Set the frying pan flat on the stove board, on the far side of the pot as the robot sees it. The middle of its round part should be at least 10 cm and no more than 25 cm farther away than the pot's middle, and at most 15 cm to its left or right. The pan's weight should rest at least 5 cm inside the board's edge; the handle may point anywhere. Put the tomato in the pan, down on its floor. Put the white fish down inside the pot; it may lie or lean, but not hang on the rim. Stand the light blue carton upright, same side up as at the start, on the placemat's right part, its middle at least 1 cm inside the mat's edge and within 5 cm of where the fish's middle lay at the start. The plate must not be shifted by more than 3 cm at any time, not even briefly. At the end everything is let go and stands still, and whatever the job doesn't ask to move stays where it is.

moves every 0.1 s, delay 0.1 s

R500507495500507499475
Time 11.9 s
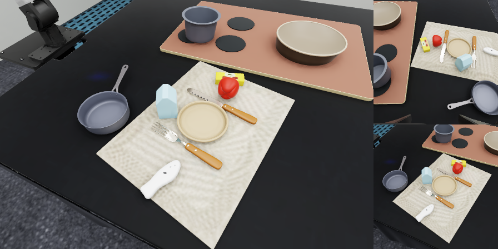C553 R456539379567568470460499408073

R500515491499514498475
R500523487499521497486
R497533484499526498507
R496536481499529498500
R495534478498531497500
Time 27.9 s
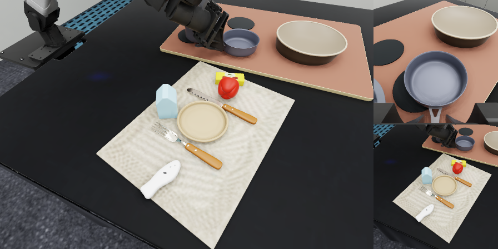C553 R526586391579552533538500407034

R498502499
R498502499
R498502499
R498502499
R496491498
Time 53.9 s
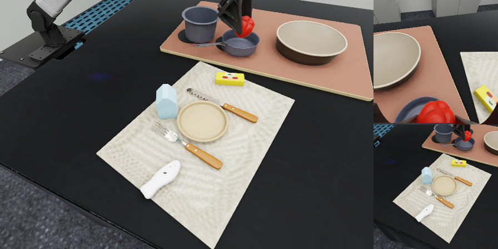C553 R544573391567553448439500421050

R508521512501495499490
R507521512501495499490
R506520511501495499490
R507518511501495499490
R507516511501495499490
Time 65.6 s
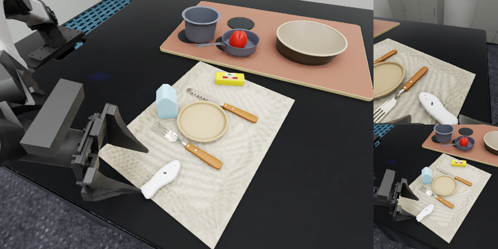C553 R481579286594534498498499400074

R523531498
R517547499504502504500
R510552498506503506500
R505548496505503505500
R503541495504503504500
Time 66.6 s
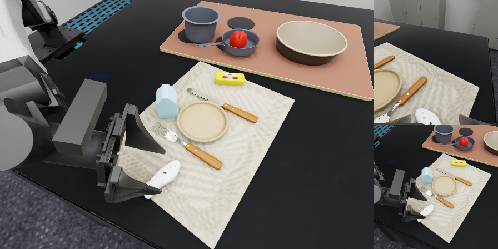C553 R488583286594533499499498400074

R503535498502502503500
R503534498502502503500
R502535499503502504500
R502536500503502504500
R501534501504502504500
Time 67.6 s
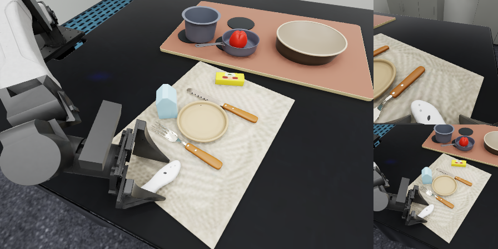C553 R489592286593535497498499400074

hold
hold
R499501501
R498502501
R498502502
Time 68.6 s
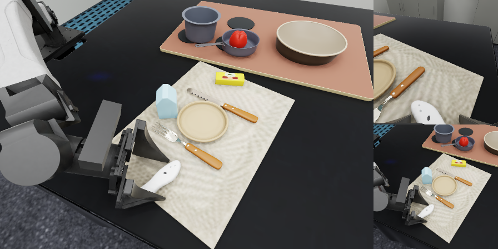C553 R489592286593536497498499400074

hold
R499501500500500500460
R499501500500500500460
R499501501500500500460
R499502501501500500461
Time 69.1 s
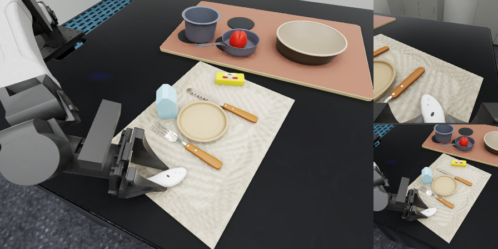C553 R489591285594535497498498400030

R499502501501500501470
R499502501501500501471
R499502501501500501471
R499502501501500501471
R496492501
R493482502
R487465503
R482447504
R480439503
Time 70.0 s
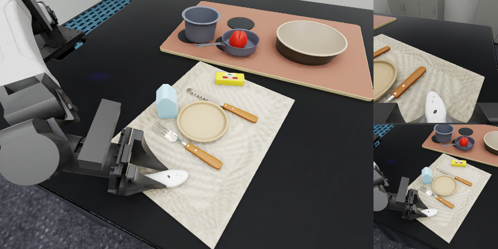C553 R488591288593538499498504400029

R482430498496500498490
R489432494492499495490
R496437493489498494490
R501443494488498493490
R502448495489497493490
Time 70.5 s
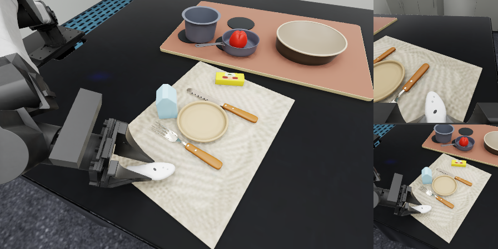C553 R482586288591541500495509401029

R502450494489497493490
R502451495489497493490
R502454494490498494490
R502461494491499495490
R501475495494499496490
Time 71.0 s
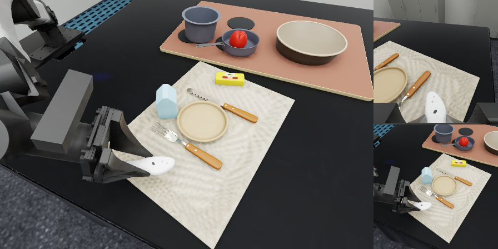C553 R483575288593537499498503400029

R500492496497500498490
R500505496
R500510497
R501510498
R501510499
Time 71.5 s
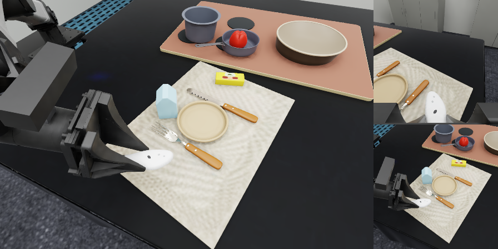C553 R483571287594535498498499400029

R501510499
R501511500
R500511501
R500511501
R500511501
R500511501
R500511501
R500511501
R500510501
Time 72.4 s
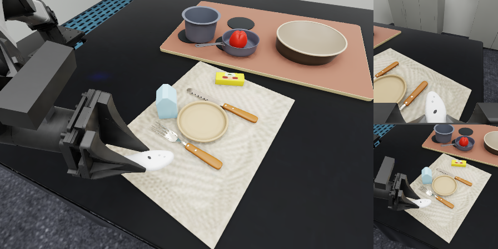C553 R483571286594534498498498400029

R500509501
R500507501
R500503501
hold
hold
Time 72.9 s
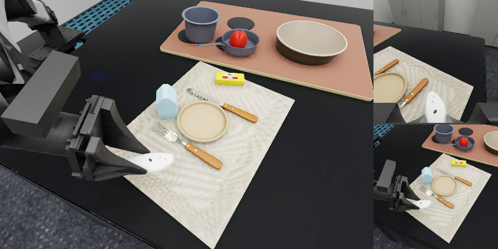C553 R483573287594535498498500400029

hold
R501491506500500502490
R503483513500500504490
R505479526500500506490
R508474540500499507490
R511466549499498507490
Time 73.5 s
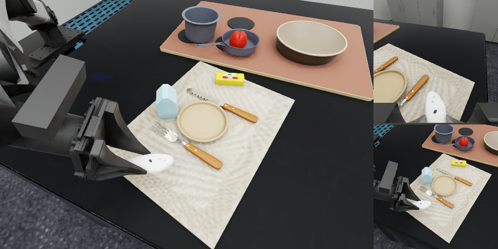C553 R482578291591542499496505400029

R515452549495498505490
R514446545492498504490
R511449543492499504490
R509455541492500504490
R508462542494501505490
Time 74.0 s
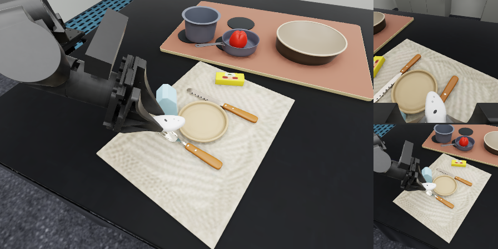C553 R488572311586550502500505400029

R508466543495501505490
R510465543495501505490
R509463544496501505490
R508462544496501505490
R505464546498502505490
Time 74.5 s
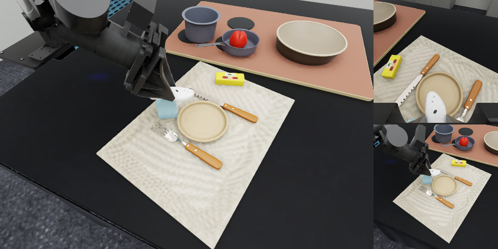C553 R494569327581558502502502400029

R503467547498502506490
R501469548499502507490
R501470548499502507490
R501471549500502507490
R499472549500502507490
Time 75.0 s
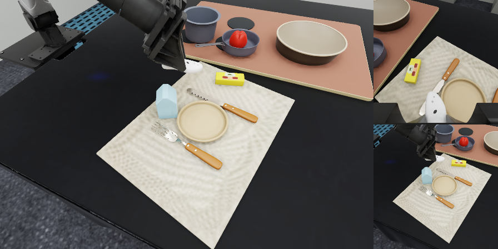C553 R499565345576565503503501400029

R499472549500502507490
R498471548500503507490
R498469548500503507490
R499466547499503506490
R501461545499503505490
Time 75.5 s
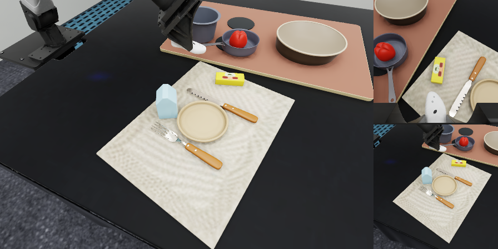C553 R502565364567574505504503400029

R502458544498503503490
R502459543498503503490
R501464544499502505490
R500468544500502506490
R501474544500503507490
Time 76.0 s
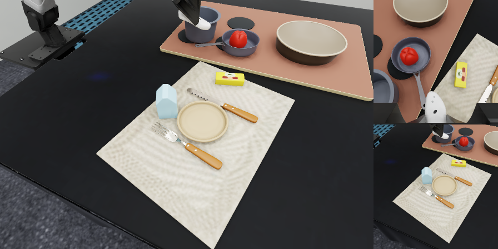C553 R507555381564577504505500400029

R499486544501503509490
R497496544501503512490
R495497544502503510490
R496493544501503506490
R495489543501503504490
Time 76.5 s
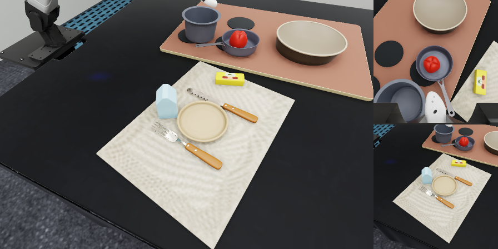C553 R511552399558581504506501400029

R499488543501502502490
R503489543
R501505535500502504490
R499520527500503506490
R495534514500503509490
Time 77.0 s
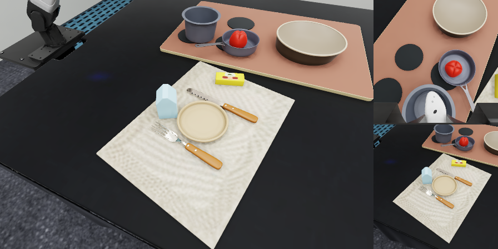C553 R514553416557582505507501400029

R494542504500503511490
R497545499500503510490
R501530499500502506490
R502524499
R504518500500501499490
